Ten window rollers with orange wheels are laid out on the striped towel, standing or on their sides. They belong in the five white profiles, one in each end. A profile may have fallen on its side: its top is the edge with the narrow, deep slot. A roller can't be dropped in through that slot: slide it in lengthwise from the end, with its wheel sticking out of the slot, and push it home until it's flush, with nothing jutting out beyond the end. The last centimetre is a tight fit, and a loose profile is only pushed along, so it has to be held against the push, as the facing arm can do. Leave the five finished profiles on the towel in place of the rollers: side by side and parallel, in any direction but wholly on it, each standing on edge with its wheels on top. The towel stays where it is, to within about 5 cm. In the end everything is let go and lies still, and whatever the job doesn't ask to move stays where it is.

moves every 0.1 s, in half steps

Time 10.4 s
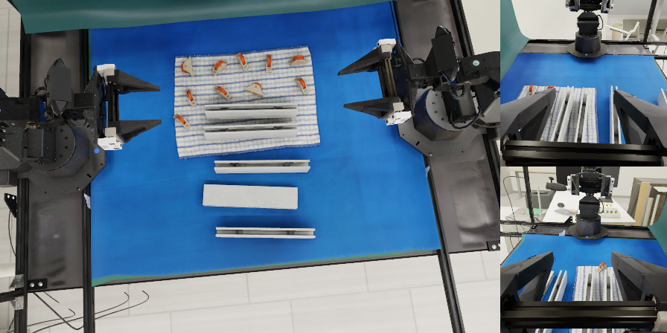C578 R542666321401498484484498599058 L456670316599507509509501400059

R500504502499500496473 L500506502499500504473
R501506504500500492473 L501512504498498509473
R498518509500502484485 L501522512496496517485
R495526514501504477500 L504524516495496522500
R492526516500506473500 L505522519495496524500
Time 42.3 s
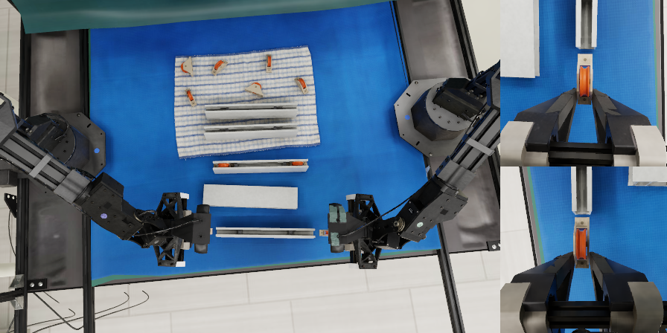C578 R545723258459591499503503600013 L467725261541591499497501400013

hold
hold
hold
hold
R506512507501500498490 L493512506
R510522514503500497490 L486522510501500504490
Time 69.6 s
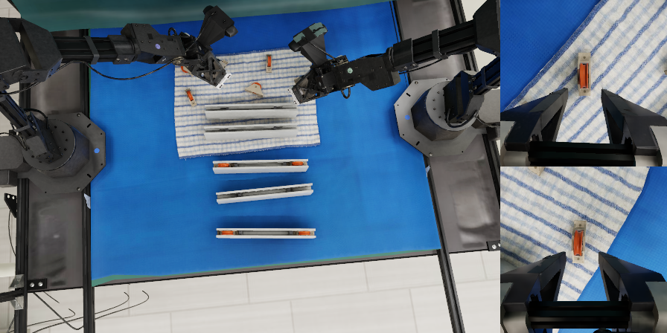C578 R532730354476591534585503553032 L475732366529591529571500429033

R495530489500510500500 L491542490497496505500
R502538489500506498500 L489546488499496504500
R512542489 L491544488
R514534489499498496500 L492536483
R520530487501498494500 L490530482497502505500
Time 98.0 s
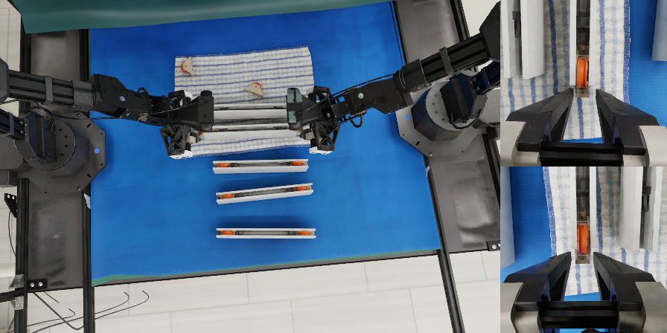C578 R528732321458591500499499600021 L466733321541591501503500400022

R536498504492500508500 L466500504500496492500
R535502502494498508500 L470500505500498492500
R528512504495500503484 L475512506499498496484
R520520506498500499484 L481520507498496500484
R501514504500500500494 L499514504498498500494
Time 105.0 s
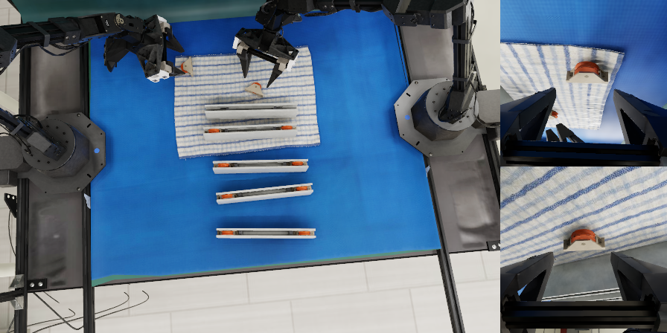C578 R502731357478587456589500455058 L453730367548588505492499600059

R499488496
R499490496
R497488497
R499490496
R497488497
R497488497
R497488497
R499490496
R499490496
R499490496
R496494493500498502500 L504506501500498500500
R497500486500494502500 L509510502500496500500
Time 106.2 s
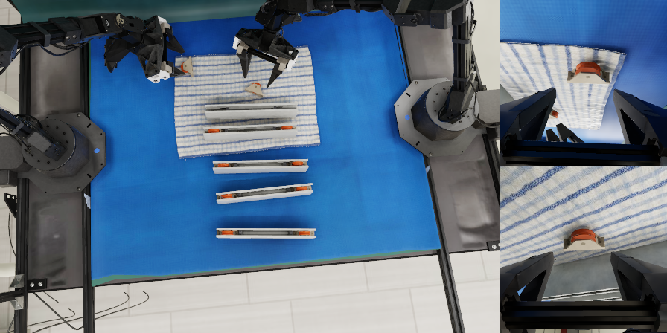C578 R502731357478587456590500456058 L453731367548587504491500600059

R493510479500492502500 L515520505502494500500
R491520471500488502500 L524526505502494500500
R498532466498490499500 L525530502
R504538466497494497500 L525532502
R508532471 L519526502
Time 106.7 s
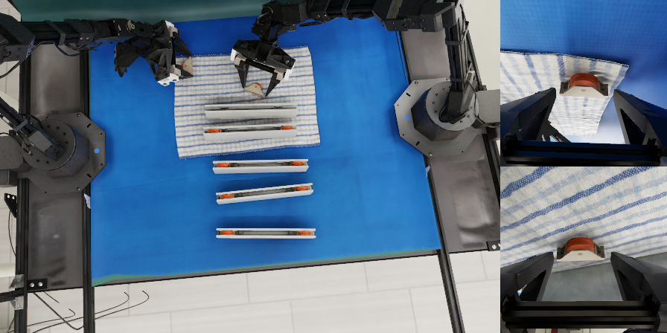C578 R501737353481587455592499460058 L457737368548587507488499599059

R513526476 L515518501
R501506487500498500500 L508508498500500500478
R487490497501498504500 L505502497500500500478
R489490496501498504478 L505498497500500500487
R493492496500498502478 L504498499500500500488
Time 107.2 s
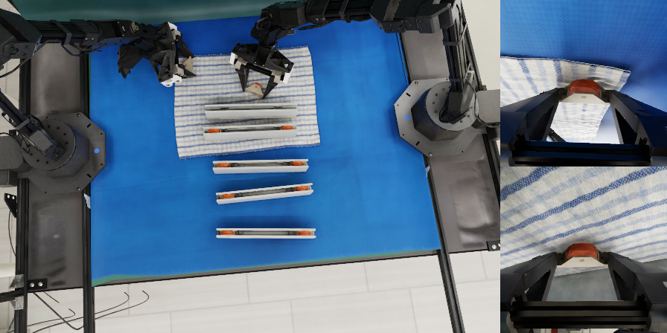C578 R501739352480587455592500460050 L459738369548587507488499599050

R496494493500498502487 L503500497500500500488
R496494493500498502487 L503500497
R499494494500498502487
R499494494 L494494493
R499494494 L489490490
R498478499501500504490 L483478490
R497464505501500506490 L477470489
R500454508501500506490 L472460484509504504490
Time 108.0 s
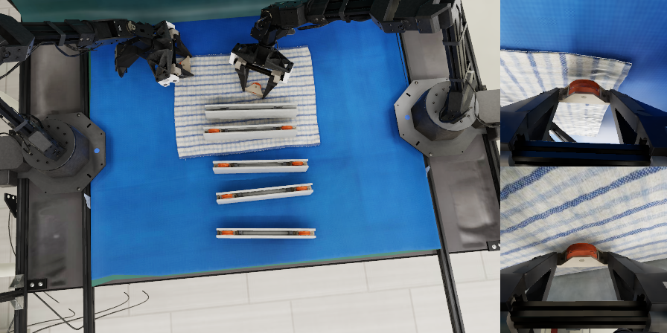C578 R500738352480587455592500460049 L457735367548588507489498599050

R502444516503500505490 L466458477519510510490
R518432508507498503490 L463464466533524519490
R535426500512498499490 L463472455545534526490
R549414489523496501490 L464486451551540533490
R557408478531494501490 L465496455551540535490
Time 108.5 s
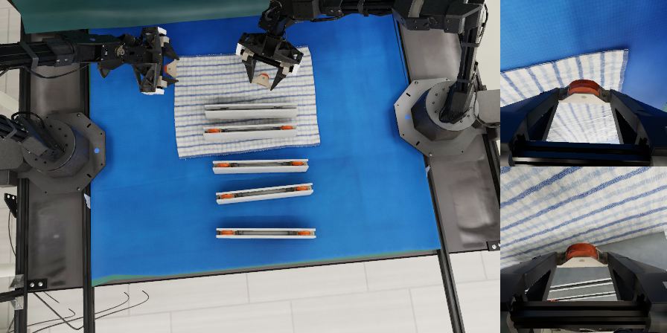C578 R506726353482591463592503461049 L449729361535591524508472596049

R538434477523494503490 L474500469537532526490
R548450470529492501490 L472502470538536530490
R568458466541492499490 L463508466544538539490
R591468452557488497490 L458514454547546551490
R604486443565484495490 L458516454548550556490
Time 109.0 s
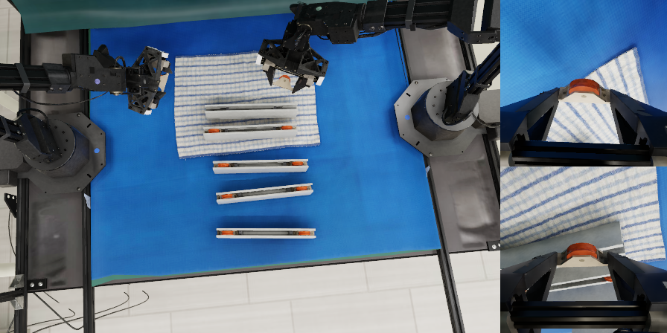C578 R520716345485598491594511467049 L442731353519588544540453578049

R614504444572482491490 L457512459546548557490
R618512450575480488490 L460508460546544557490
R617514454577480488490 L458508461542540558490
R617512456577480486490 L458508461541538560490
R614512459578480482490 L462504462537534561490
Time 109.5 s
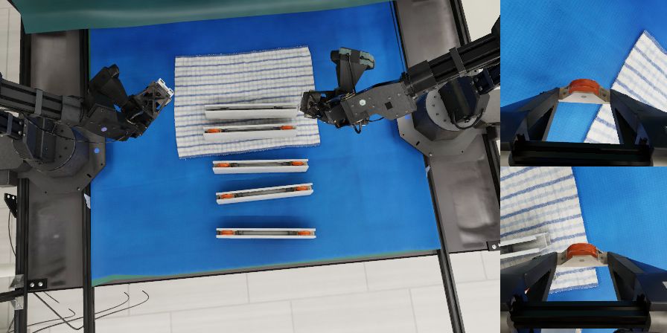C578 R544718332493590542597516484049 L435732344501575567579459545049

R616514458579480479490 L468502460537532561490
R606520463575484478490 L468506460533530562490
R599520466571486479490 L468510458531528563490
R572528475554490485490 L469516466527522555490
R551536480540494488490 L475520473523518546490
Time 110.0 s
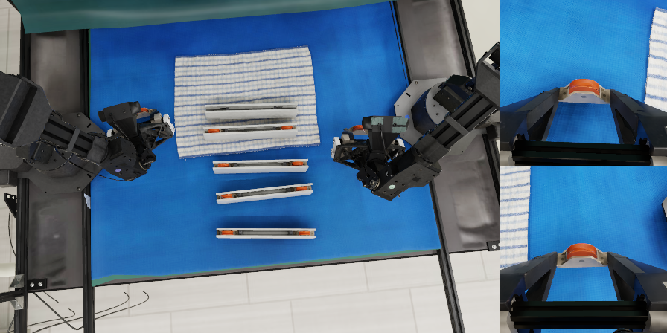C578 R563723320497563578600507498049 L429735335488556582597491520049

R536546487527496492490 L482524484513510530490
R529554491521496495490 L488524493508506517490
R523552493516496496490 L492518500504502507490
R519548495514498497490 L494512501
R513538501510498498490 L495504503
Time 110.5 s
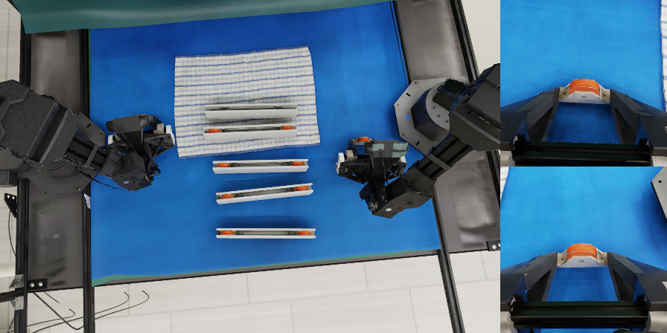C578 R568734317498554584600504500049 L428739333485551585599501517049

R509530504508498498490 L495502503
R506518507506498499490 L495502503
R505510505 L495502503
R503504505 L495502503
R504504507 L495502503
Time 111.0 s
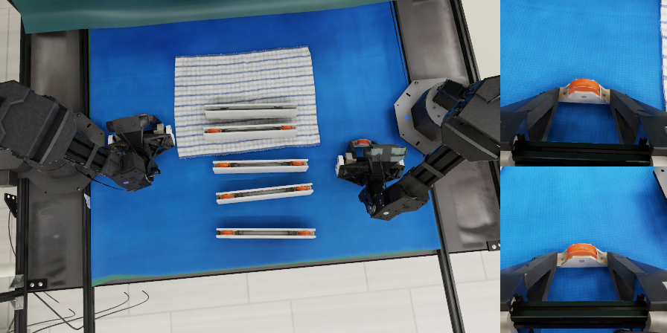C578 R568737317498552585600504500049 L428739333485551585599501517049

R503504505 L495502503
R504504507 L495502503
R504504507 L495502503
R504504507 L495502503
R504504507 L495502503
R504504507 L495502503
R504504507 L495502503
R504504507 L495502503
R504504507 L495502503
R504504507 L495502503
R504504507 L495502503
R504504507503498497514 L495502503502502500514
R504504507503498497508 L495502503502502500509
R503504505502500500506 L495502503500500502506
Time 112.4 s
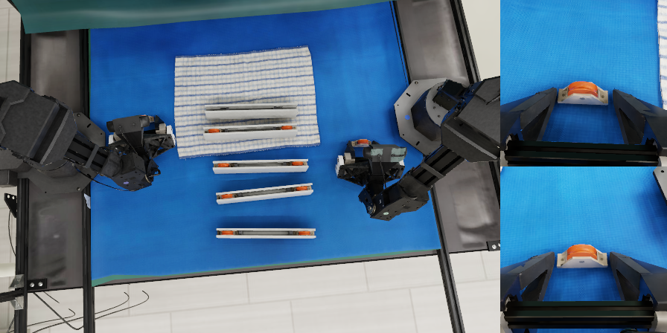C578 R568737317498551586600504500056 L429739333486550585599500516057

R503504505 L490502502
R503504505 L492502502
R503504505 L492502502
R503500503 L492500502502500500500
R501496504 L494496501
R504486507 L490486502
R507478513 L487476505
R507462513501498498500 L485458508500500502500
R510448514501496496500 L484446510499502506500
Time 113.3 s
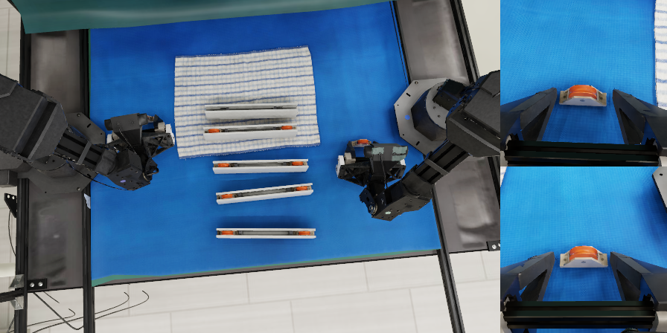C578 R568734316498553585600504500056 L429735332486552584599500516057

R510446518495488487500 L482448510489512513500
R511448520487482480500 L482454510477522518500
R513462520478470474500 L480468509470532519475
R513474520472460470500 L480480509466536522475
R513488520470452470475 L481494508468540520486
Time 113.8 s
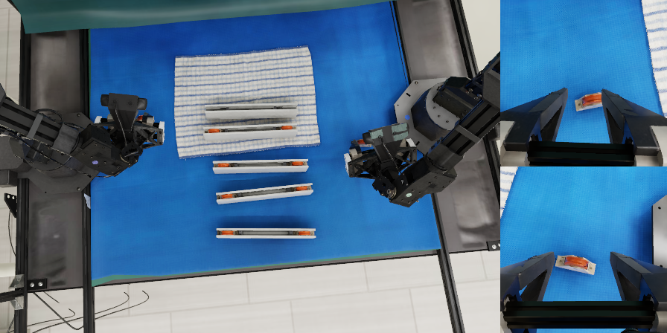C578 R569726317490568572596488525051 L427727333495568574598516491033

R513498520471450472475 L481502508469540518500
R512504518472446476486 L481506507471542517500
R512506518472446478500 L482508504473544515500
R512508518475442481500 L484510504474544512500
R510508518476440485500 L484510504476546510500
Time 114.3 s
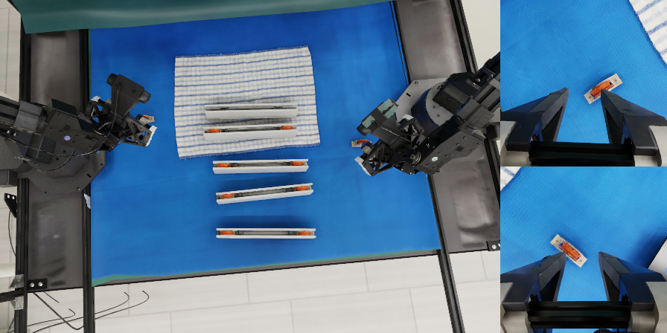C578 R570727317477586545572484568032 L425727333510583555585522452033

R512510516479438489500 L484510502477546507500
R512512516480438492500 L486510501477546505500
R512514516483438496500 L487512499478548503500
R513516513483438498500 L487512499480546501500
R513520511486440501500 L489512496481546498500
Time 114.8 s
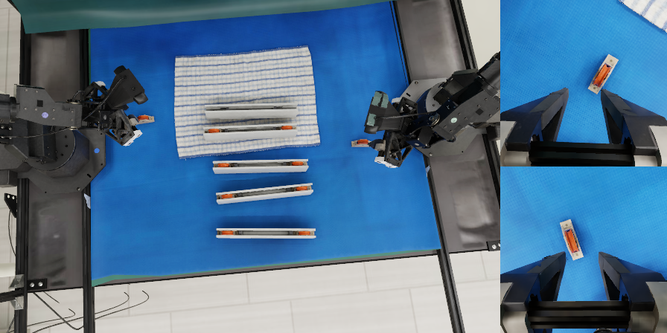C578 R571728317464592514528496596032 L424728333523591533556515419033

R513528511487444505500 L491512496481546496500
R514532515491460504500 L492514494482542492500
R519534520495476503500 L492516494481538490500
R508518506498488500500 L494520493483528490500
R493502489500492500500 L497520495486520491500
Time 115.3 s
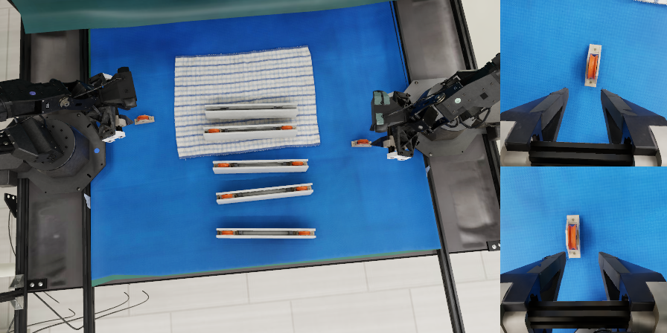C578 R572731317458591498503504600032 L423730333536593511523503403033

R494500491 L492524494488512495500
R497500495 L488524493491504498500
L500510498495502497500
R502504500 L514496505499502496500
R502504500 L512494505
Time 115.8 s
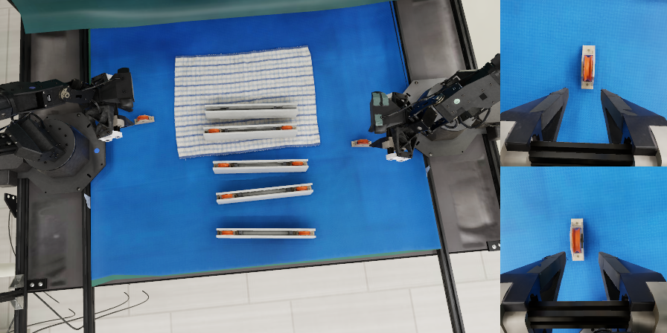C578 R571730316458591498503504600032 L424732332540591506517499401033

R502504500 L507496504
hold
hold
hold
hold
hold
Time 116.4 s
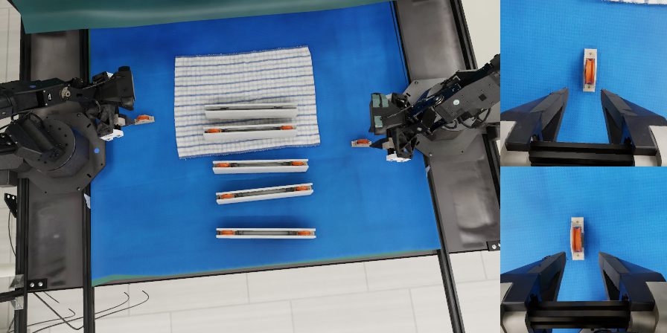C578 R571730316458591498502503600032 L424732333540591506517499401033

hold
hold
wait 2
R505512503 L496512493499502502500
R512522505501500498500 L492522485
R513532503 L496530484
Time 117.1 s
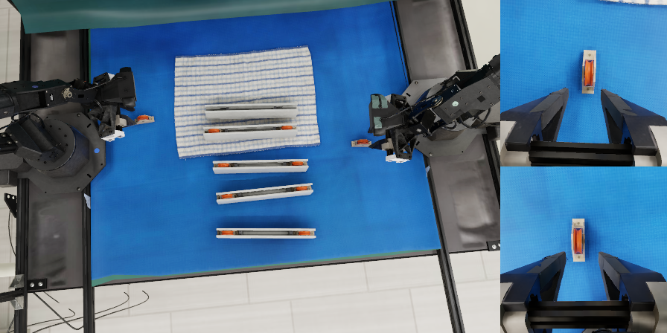C578 R571732316458591498502503600032 L425733332540591506517499401033

R513538501 L499538486
R511540502 L500538490
R509540504 L496540493499502502500
R512534509 L489534490
R517528512 L485528487497500503500
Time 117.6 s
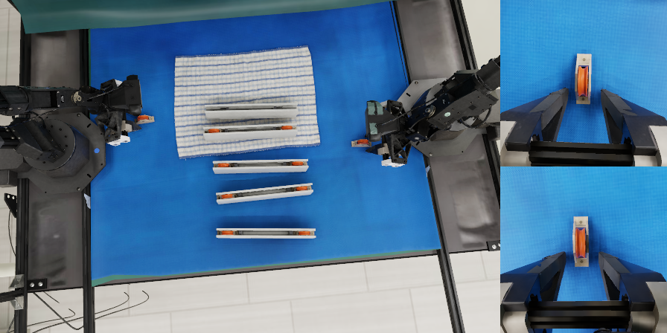C578 R571738315458591498502503600032 L426739332541591506515500401033

R508514506 L493512496
R497500497500498500500 L500504502498500500500
R500502500500500500467 L498504500500500502468
R502502501500502500467 L495504497499500502468
R502502501500502500482 L493506496499500502483
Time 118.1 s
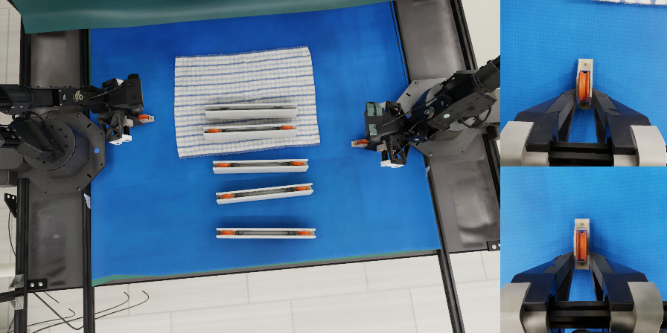C578 R570738314458591498501503600013 L427739333541591506515500401013

R505502503500500498487 L493506496499502502488
R505502503500500498487 L493504496499500502488
R505504505500502498487 L493504496499500502488
R503502505 L492506494
R503502505 L492506494
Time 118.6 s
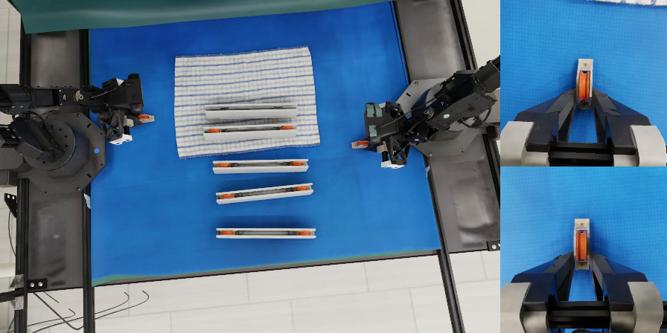C578 R570738314458591497500503600013 L427739333541591506516500401013

R504500507 L494502493
R504500509500504502490 L494502493500502500490
R502486510 L494494493
R501474512500504500490 L497486495
R482458521 L516470496500506502490
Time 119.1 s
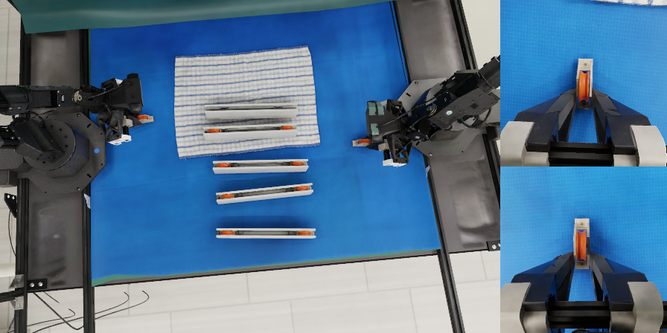C578 R570735315458591498499502600013 L427738332541591506516499401013

R462444530498506499490 L535454502500508502490
R428444552498510500490 L567444505500514502490
R406450563496510499490 L587442510500518502490
R392452573496510499490 L603440511502518501490
R388454574494510499490 L608442512502518501490
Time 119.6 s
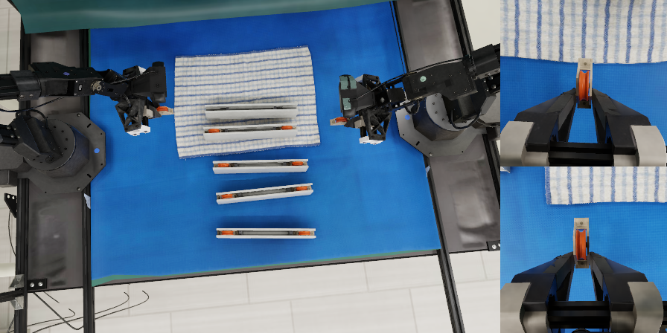C578 R552724327459591499498501600013 L444726334540592502508498400013

R400464565494508501490 L597458512502516500490
R415476557494506501490 L583472511502514500490
R441488538497506503490 L556488510502508500490
R466498529497508505490 L534498506
R484498510499504504490 L515500505
